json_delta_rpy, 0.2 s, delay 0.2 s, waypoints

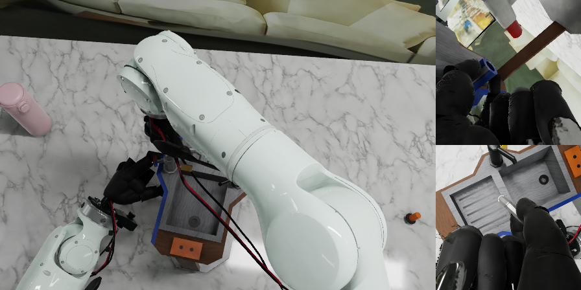R 429 59 322, -76 -10 -65, -64 -9 76, 4, tips 24 -142 179, 15 -154 178, -10 -138 116, 10 -132 107, 20 -121 92. L 429 91 191, 4 -98 18, 100 4 0, 22, tips -1 138 191, 2 171 195, -10 135 108, 3 134 100, 19 124 92. Camera 168 -31 1122, 34 3 -94, 8 -100 0

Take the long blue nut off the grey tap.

{"right": {"position": {"x": 7.6, "y": 2.5, "z": 0.0}, "rotation": {"roll": -0.1, "pitch": 0.0, "yaw": 17.1}, "grip": 0.00, "thumb": {"thumb_x": -0.8, "thumb_y": 0.1, "thumb_z": 0.3}, "index": {"index_x": -0.1, "index_y": -0.2, "index_z": 0.2}}, "left": {"position": {"x": 0.1, "y": 0.2, "z": 0.0}, "rotation": {"roll": 0.3, "pitch": 0.6, "yaw": 0.5}, "grip": 0.00, "thumb": {"thumb_x": -0.3, "thumb_y": 0.2, "thumb_z": -0.2}, "index": {"index_x": 0.0, "index_y": 0.1, "index_z": 0.0}}}
